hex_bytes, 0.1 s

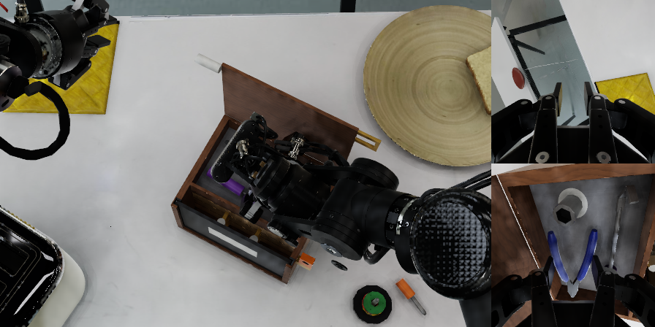R 32 1046 356, -10 90 43, -57 30 -76, 48. L -189 873 495, 30 76 57, -37 65 -67, 29. Camera 1175, 0 94 33, 100 0 0

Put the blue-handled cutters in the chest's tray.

8008008008008008004C9800800800800800800ACA
